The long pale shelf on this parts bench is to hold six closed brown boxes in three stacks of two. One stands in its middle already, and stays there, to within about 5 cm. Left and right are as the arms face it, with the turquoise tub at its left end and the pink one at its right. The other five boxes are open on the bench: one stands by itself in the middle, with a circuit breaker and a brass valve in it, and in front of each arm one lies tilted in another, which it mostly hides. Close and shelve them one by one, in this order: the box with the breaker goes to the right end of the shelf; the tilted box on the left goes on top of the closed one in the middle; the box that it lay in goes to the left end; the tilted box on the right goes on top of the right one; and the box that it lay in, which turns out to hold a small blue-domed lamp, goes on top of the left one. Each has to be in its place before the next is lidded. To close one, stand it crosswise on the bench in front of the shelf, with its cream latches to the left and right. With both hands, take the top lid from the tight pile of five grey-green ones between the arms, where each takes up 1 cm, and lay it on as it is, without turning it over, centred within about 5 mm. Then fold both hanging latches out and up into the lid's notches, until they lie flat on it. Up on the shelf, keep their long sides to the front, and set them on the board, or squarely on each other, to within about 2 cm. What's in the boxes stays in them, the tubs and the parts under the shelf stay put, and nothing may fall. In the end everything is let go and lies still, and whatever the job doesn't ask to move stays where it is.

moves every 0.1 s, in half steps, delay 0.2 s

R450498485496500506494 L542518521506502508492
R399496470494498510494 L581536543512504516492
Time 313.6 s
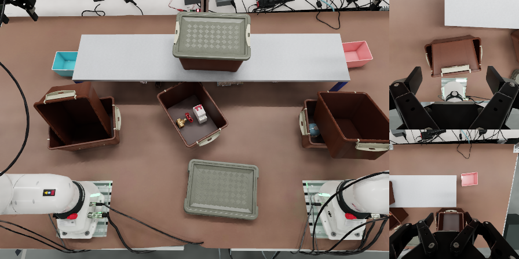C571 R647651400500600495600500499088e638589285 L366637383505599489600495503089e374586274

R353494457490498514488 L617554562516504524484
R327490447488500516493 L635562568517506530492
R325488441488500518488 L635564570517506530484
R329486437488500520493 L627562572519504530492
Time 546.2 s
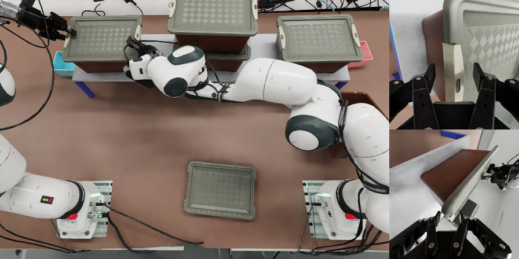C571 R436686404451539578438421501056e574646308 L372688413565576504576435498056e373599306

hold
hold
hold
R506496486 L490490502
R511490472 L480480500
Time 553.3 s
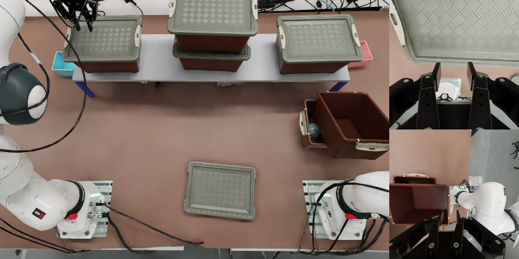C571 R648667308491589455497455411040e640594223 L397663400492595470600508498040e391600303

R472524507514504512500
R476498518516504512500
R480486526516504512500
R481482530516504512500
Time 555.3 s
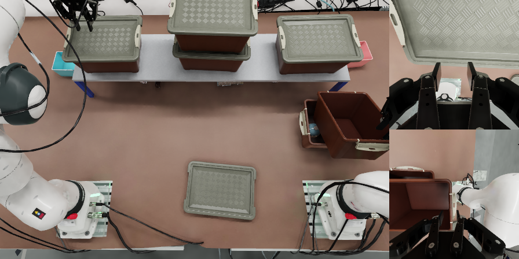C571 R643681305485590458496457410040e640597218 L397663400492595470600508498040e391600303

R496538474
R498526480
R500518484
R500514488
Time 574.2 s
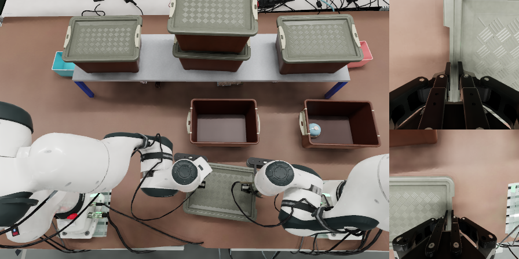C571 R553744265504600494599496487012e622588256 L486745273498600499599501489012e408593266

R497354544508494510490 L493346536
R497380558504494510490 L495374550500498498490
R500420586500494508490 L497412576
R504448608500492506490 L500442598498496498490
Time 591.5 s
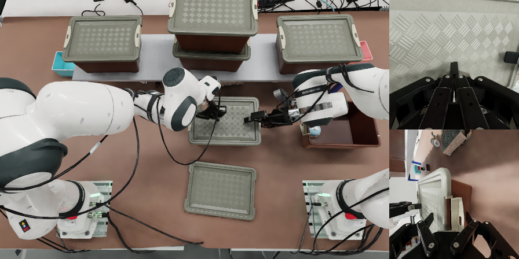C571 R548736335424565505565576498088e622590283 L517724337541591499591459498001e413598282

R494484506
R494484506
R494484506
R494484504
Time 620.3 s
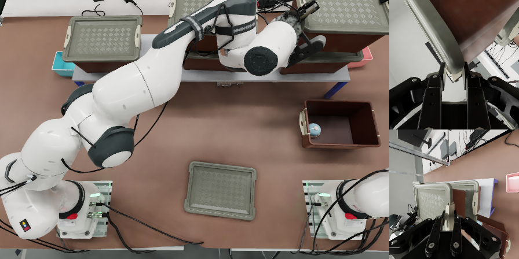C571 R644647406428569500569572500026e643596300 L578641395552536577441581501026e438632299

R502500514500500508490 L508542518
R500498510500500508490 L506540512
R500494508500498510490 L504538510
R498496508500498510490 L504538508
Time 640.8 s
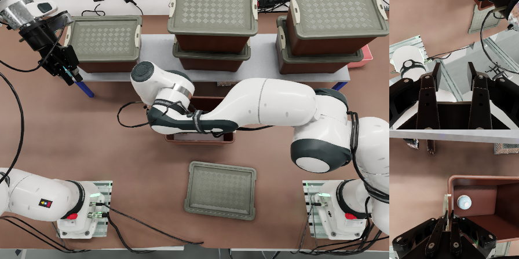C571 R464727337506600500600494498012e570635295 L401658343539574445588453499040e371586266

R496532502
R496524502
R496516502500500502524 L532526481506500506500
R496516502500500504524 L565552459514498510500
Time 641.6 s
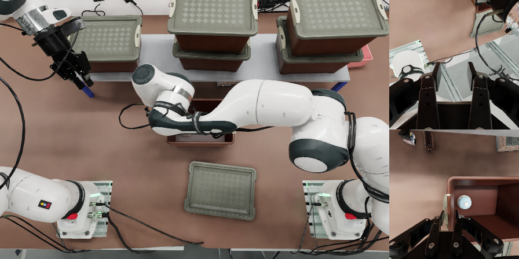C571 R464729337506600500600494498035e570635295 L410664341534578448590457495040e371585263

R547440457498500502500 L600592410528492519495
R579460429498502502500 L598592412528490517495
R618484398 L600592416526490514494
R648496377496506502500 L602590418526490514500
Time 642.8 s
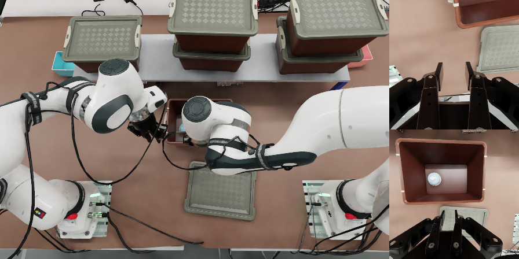C571 R504718304506600502600494497030e603595276 L459703307508597479598489485034e375587246

R642508395498510510500 L575596443516492510494
R628516400500510510500 L573590445514492508500
R612532412500510510500 L565586445512492506500
R597542420498510508500 L559584443510492504500
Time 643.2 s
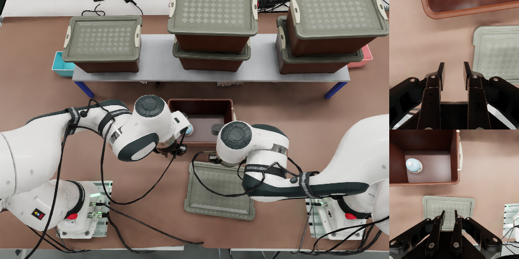C571 R528719287505600502600495495030e621587264 L473718295501599490599498486028e385586254

R579558429498510508500 L549580441508492502500
R567568439498510508500 L539578439506494498500
R557574443496510508500 L533576437506494496500
R553578445496508508500 L529576435504494496500
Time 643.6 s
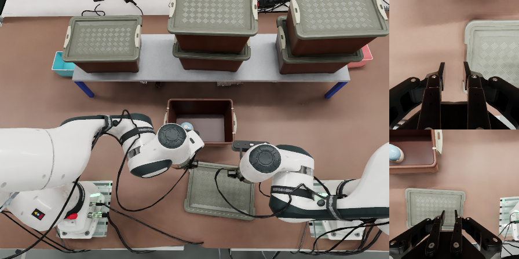C571 R540726277504600502600496494030e629586258 L479728287498600495599501486028e393587262

R551580445496508508500 L527576432504492496500
R549586443496508506500 L527576430504492496500
R533562457494508504500 L521554450500492496500
R515538470494508504500 L515534470498494498500
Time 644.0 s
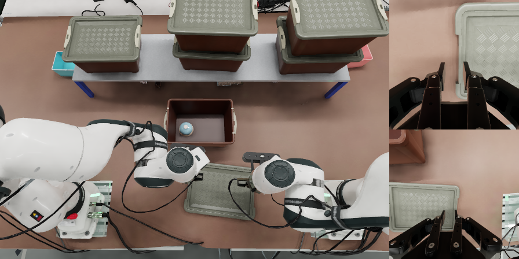C571 R549738270502600502600498493030e628586258 L483739278498600500599502486028e401590271

R498514484496508504500 L508514492498494498500
R490502490498508504500 L506502504500494496500
R490498492498508504500 L502498504502494496500
R490498492498506504500 L500498502502494496500
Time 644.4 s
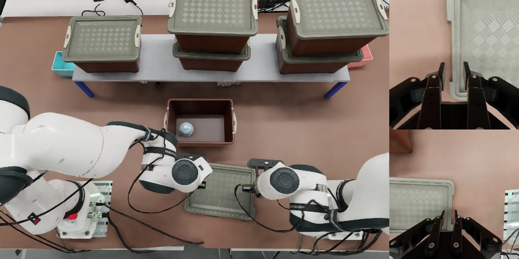C571 R554744266502600501600498493030e623587259 L485745272498600499599502486028e407594276

R490498492498506504500 L498498500500494496500
R494500494 L496500500
R496500496 L494500500
L492500500
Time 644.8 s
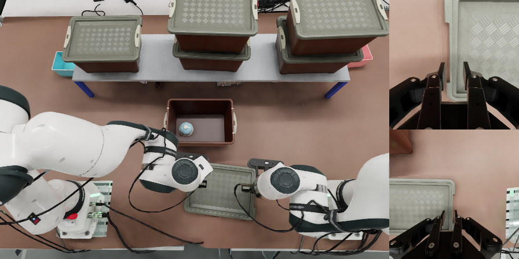C571 R553744266501600500599499490030e623587259 L487744273499600500599501488028e407594276

L492500502
L494498504
L496496504
L498496504
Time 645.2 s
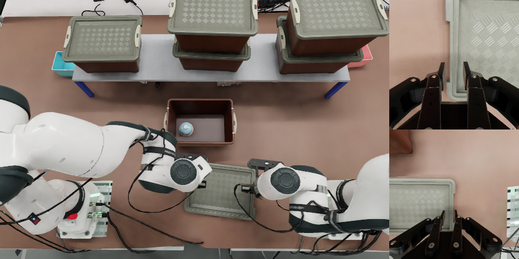C571 R552744266500600500599500489030e623587259 L486745272500600499599500489028e407594276

L498494502
L498496502
L498496500
hold
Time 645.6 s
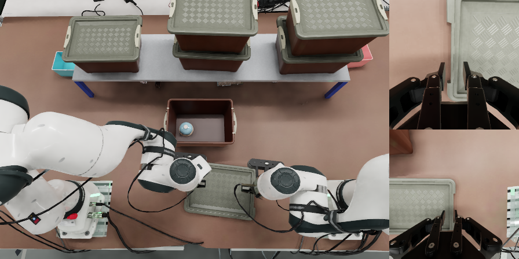C571 R552744266500600500599500489030e623587259 L486745273500600499599500490028e407593276

hold
hold
L500500496
hold
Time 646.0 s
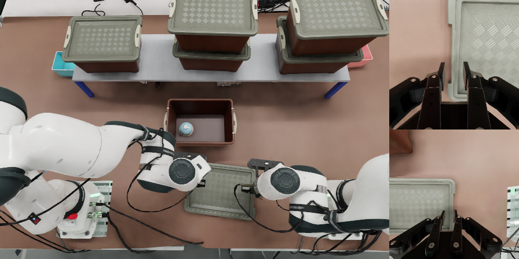C571 R552744266500600500599500489030e623587259 L485744273500600500599500490028e406593275

hold
hold
hold
hold
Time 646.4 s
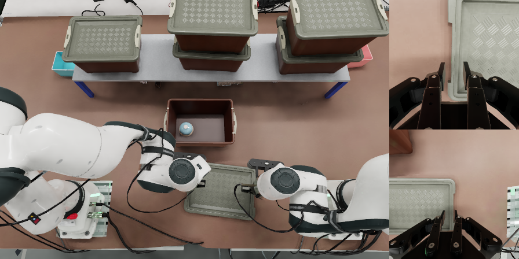C571 R552744266500600500599500489030e623587259 L485744273500600500599500490028e406593275

hold
hold
R502510500 L502512500
R502520500 L502522500500502500500
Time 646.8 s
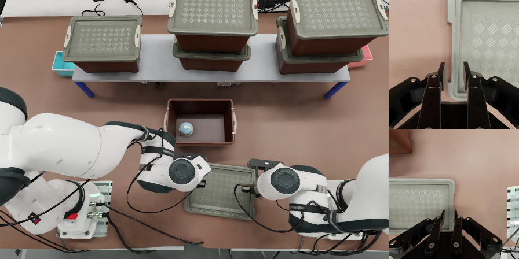C571 R552744265500600500599500489030e623587259 L485744273500600499599500489028e406593275

R504530498 L504532500
R506536500 L506542500
R508540502502500498500 L508550498500502500500
R508540506 L510554496
R506538510 L512552494
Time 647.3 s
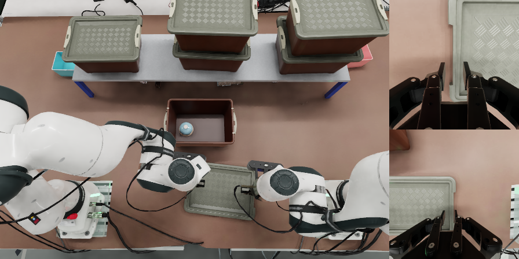C571 R552747264500600500599500488030e619587261 L485746274500600500599500488028e407594276

R504534512 L514550494
R502528514 L516542496
R498522514 L518538496
R496516514 L518532498
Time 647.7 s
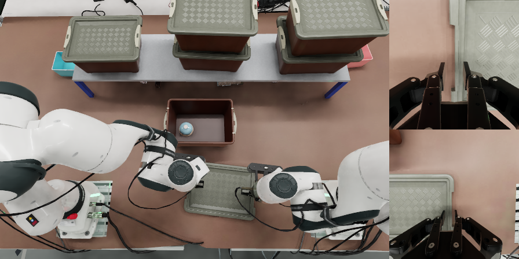C571 R553753263500600500599500488030e613589265 L484751273500600500599500487028e410596279

R496512512 L518530498
R496510510 L516528498
R496510510 L516528498
R496510508 L514528498
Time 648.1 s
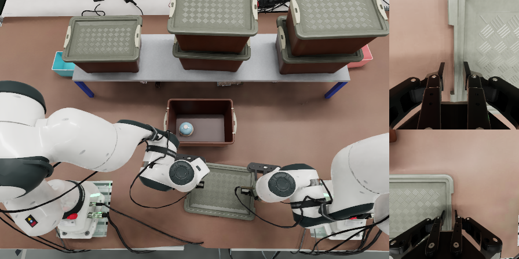C571 R553755264500600500599500487030e610590267 L484753273500600500599500487028e412597280

R496510508 L514528498
R496506506 L514526498
R498506506 L514524498
R498506506 L514522500
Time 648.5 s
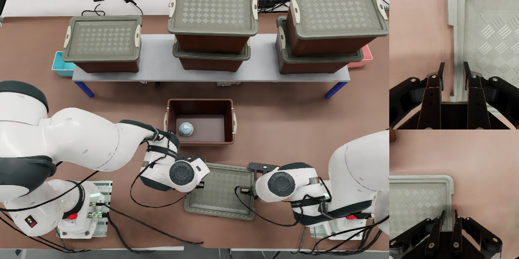C571 R553756264500600500599500487030e609591268 L484754273500600500599500487028e413598280

R498506506 L514520500
R498506506 L512518498
R500506504 L510514496
R502506502 L506508498
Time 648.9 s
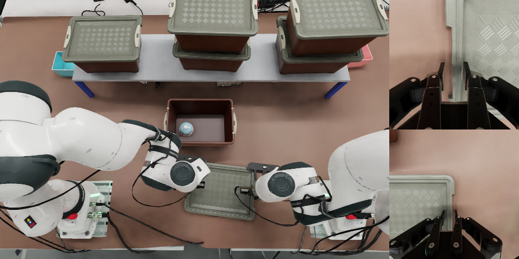C571 R553756265500600500599500488030e608591268 L485755273500600500599500487028e414599281

R502506502 L500508498
R504506502 L496508498
R504506502 L496508498
R504506502 L496508498
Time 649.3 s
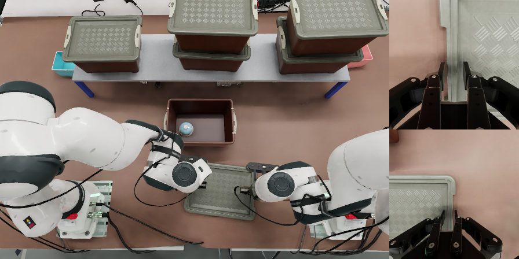C571 R553756265500600501599501489030e608591269 L487756273500600500599500488028e416599281

R504506502 L496508498
R504506502 L496508498
R504506502 L496508498
R504506502 L496508498
R504506502 L496508498
R504506502498502498470 L496508498498500502472
R504506502498502498470 L496508498498500502472
R504506502498502498470 L496508498498500502473
R506504500498502498481 L496506498498500502486
R500500500500500500488 L500500500500500500488
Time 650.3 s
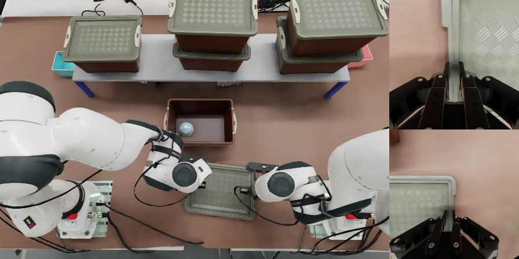C571 R553756265500600501599500489015e608591268 L486756273500600501599500488014e415599281

R500500500500500500488 L500500500500500500488
R500500500500500500488 L500500500500500500488
hold
R498488500 L500488498
R498476502498502500490 L498476498498500500490
R498442504 L498442502
R498408508 L498408504
R496370518 L498370514
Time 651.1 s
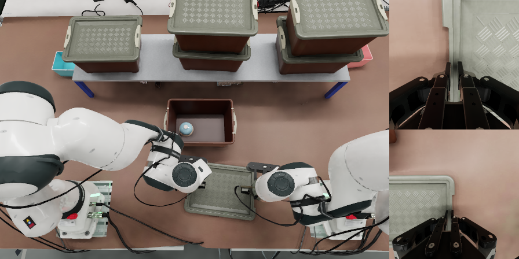C571 R553756264501600499599499487012e610590267 L486756273500600500599500488012e415599281

R493342528506498506490 L496344526
R491326532508500510490 L491330530508500496490
R488322526506500512490 L490328526510502496490
R483336532504500512490 L485346532510502494490
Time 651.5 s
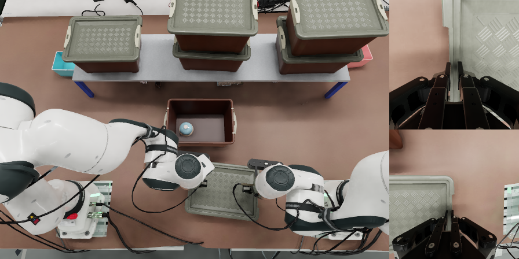C571 R554744265505600497599494488012e623587259 L487743273498600495599502488012e407594276

R479354540502498512490 L479364538508500496490
R469388561500498512490 L471398557506500496490
R463418581498496510490 L463426573504498496490
R456448607498494508490 L454456595500496498490
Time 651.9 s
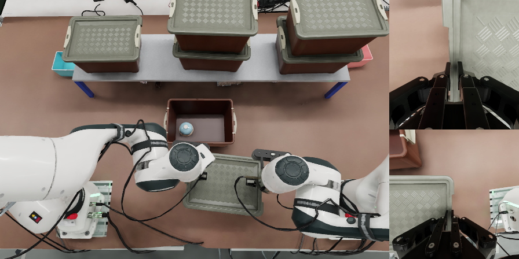C571 R553723270504600500599496488012e644587249 L487722278499600499599501489012e393587260

R450468627500492504490 L448474609500494498490
R444480635500492504490 L442486613498492498490
R438488635498492502490 L436492613498492498490
R434492635498490502490 L434494611498492500490
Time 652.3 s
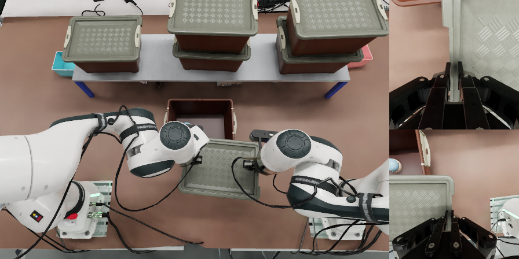C571 R549716285501600500599499489012e644587250 L482716293499600501599501490012e388586256

R436494633498490502490 L434494609498492500490
R438494633498490502490 L436494609500492500490
R440494633498490502490 L438494609500492500490
R446498625498492500490 L446500605
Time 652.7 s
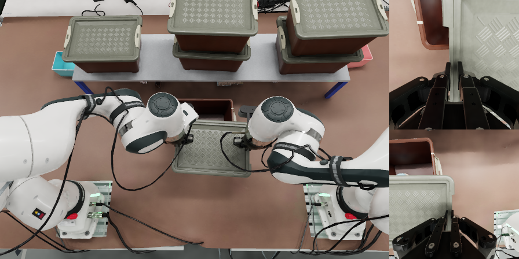C571 R542715306500600500600500493012e632586259 L475716311500600500600500494012e387586259

R454502619498492500490 L452504601500496500490
R466510599498494498490 L466514587
R478518586 L477522576
R489526566 L489530560
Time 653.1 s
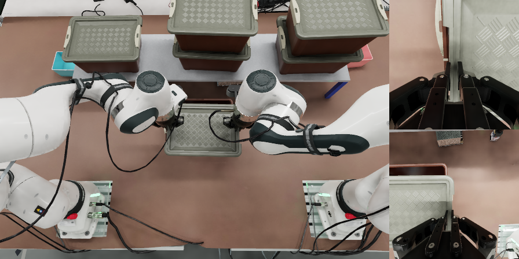C571 R533717327499600501600501497012e621588271 L466716329500600500600500498012e388587265

R497532552 L497536550
R499522532 L499524530
R500508518 L502512516
R500494508 L500498506
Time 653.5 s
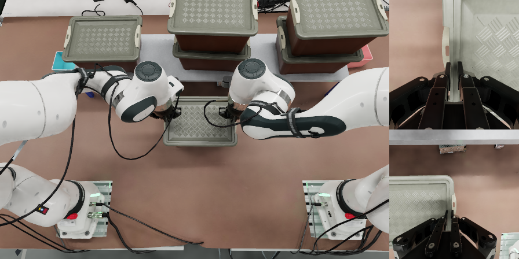C571 R532722335501600500600499497012e615590278 L464721336500600500600500499012e390588271

R498486504 L498488502
R498482504 L498484500
R498482504 L498484500
R498482502 L498484500
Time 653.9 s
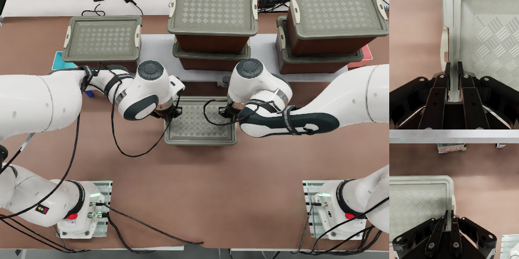C571 R532724336501600499600498497012e613591280 L465724338500600499600500499012e392588275

R496484500 L496486498
R496484496 L496488494
R498488492 L498492492
R498492492 L498496490
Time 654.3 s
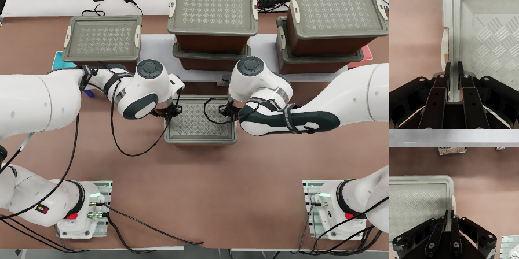C571 R532723338501600500600499497012e613591280 L465723339500600500600500498012e391588275

R500496494 L498500490
R500500496 L500504492
L500506494
L500506494
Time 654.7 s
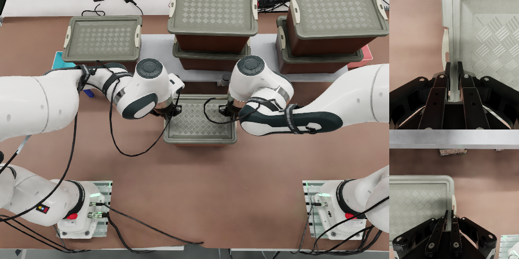C571 R532722337501600500600499498012e614591279 L465721339500600501600500498012e391588273

L500506496
L500506496
L500504498
hold
hold
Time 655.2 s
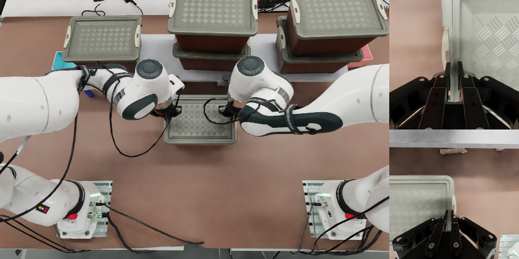C571 R532722337501600500600499498012e614591279 L464721338500600500600500498012e391588273

hold
R498506500 L498508502
R498512500 L498514504
R498516500 L498516504
R498520502 L498520504
R498520502 L498520504
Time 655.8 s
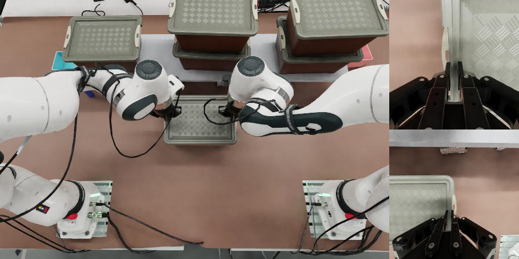C571 R532722337500600500600500498012e614591279 L464722338500600500600500498012e391588273

R498522502 L498520506
R498520502 L498518506
R498518502 L498514506
R498516504 L498512506
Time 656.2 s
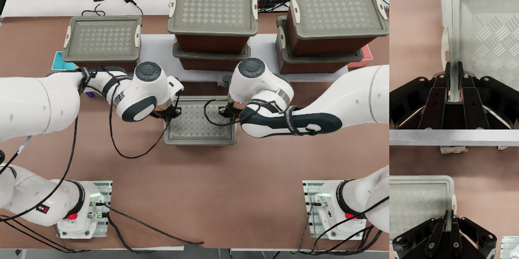C571 R532723336500600500600500499012e614591280 L464724337501600500600499498012e391588274

R498514504 L498510508
R498512504 L498508508
R498510504 L498506508
R500506504 L500504508
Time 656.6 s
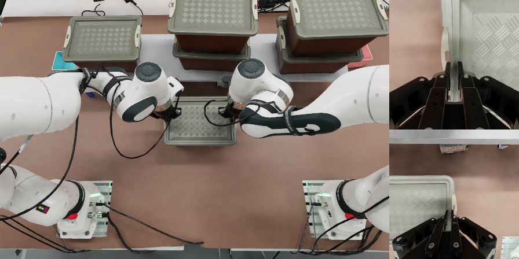C571 R531724336500600500600500499012e614591280 L464724337501600500600499498012e391588274

R500504504 L500500508
L500498508
L502496506
L502496504
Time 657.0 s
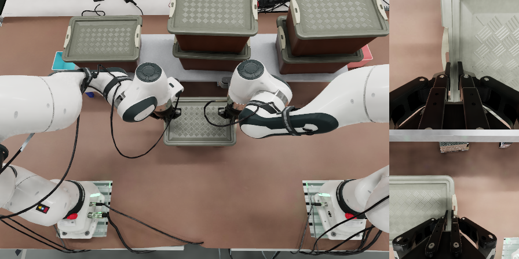C571 R531725336500600500600500498012e613592281 L464726337500600499600500497012e392589275

hold
hold
hold
hold
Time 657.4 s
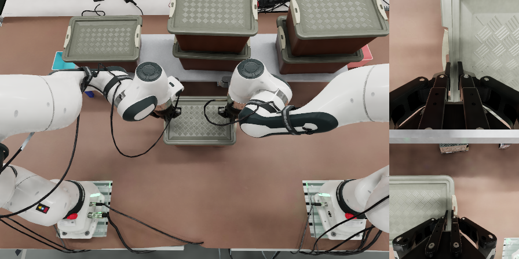C571 R531725337500600500600500498012e613592281 L464725338500600500600500497012e392589276

hold
hold
hold
hold
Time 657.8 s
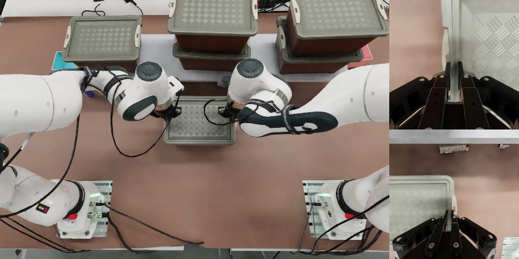C571 R531725337500600499600500498012e613592281 L464725338500600500600500497012e392589276

hold
hold
hold
hold
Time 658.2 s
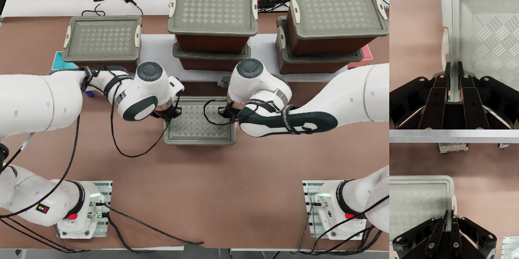C571 R531725337500600499600500498012e613592281 L464725338500600500600500497012e392589276

R500498500502500500516 L500500500500500500516
R500498500502500500516 L500500500500500500516
R500498500502500500516 L500500500500500500516
R500498500500500500508 L500500502500500500508
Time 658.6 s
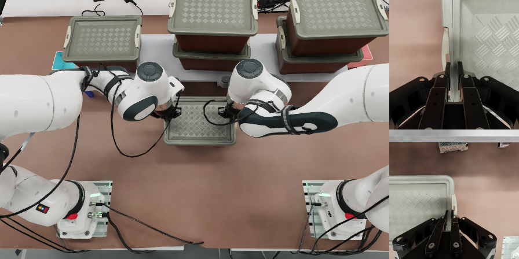C571 R531725337501600499600499497019e613592281 L464725338500600500600500497021e392589276

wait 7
R502498500 L498498502
R502494500 L498496502
R502488500 L498488502
R502480500 L498482500
R502470498 L498472500
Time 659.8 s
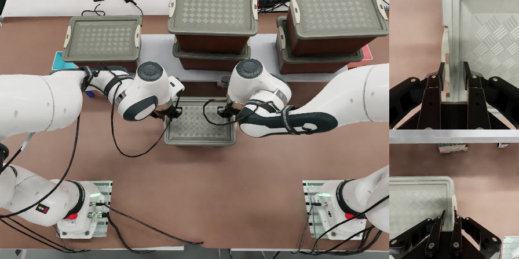C571 R531725337501600499600499497027e613592281 L464725338500600500600500498028e392589276

R502462498 L498462500
R496456496500498504500 L488454498500500496500
R488452496500498508500 L478448496
R460462493500498522491 L476452494498494482511
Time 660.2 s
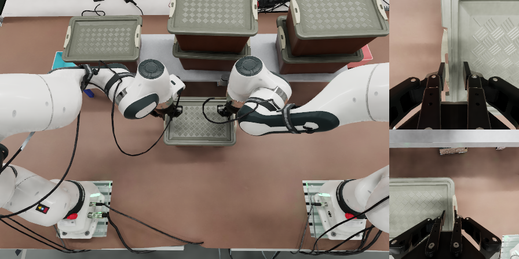C571 R531722337501600500600499497027e613591280 L465723339499600499600501498028e391588275

R436474491499498532491 L476460490497488470511
R408488492499498544481 L476474488495482456524
R394500490499498552489 L476484490495478448514
R396514492499498550481 L478490492497476444527
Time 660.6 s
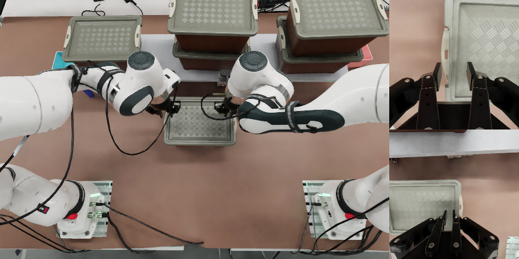C571 R524716338491600501600509497019e615591279 L464717339508600496600492503039e389587271

R402524494499500546491 L480492492497474442515
R432534499499500534492 L484492490499474442527
R458540503500502522500 L486492490499474444515
R482544508500502512500 L486502492505482450522
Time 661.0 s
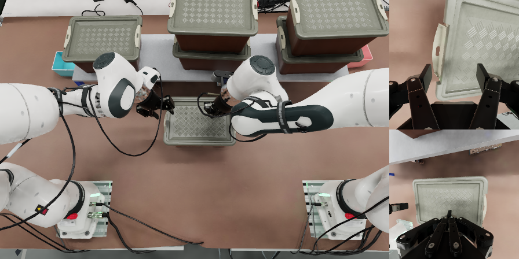C571 R506717336464593500593536499000e611592280 L464717339542591492590460519067e385586267

R494542510500502506500 L486510494511490454510
R498528510 L486532494523506462508
R498516508 L486552492531518469500
R496506508500502506500 L490568492532524475500
